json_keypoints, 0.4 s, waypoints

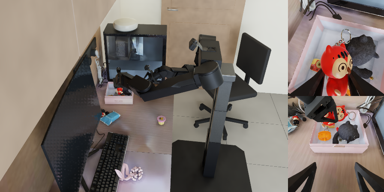R 405 -185 126, 81 11 -57, 14 -99 0, 70. L 584 -152 98, 31 -50 -81, -90 -42 -9, 39. Camera 169 1561 1217, 11 -82 -56, -99 -13 0
{"right": {"points": [307.9, -198.2, 194.4, 399.1, -140.2, 125.6, 411.4, -229.0, 125.5]}, "left": {"points": [546.5, -92.2, 195.4, 557.4, -163.9, 95.3, 610.8, -139.2, 100.9]}}

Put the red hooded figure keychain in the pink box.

{"right": {"points": [308.0, -198.2, 194.4, 399.0, -139.6, 125.6, 411.5, -229.6, 125.4]}, "left": {"points": [559.9, -87.6, 157.7, 590.4, -146.8, 57.3, 608.2, -137.9, 59.5]}}
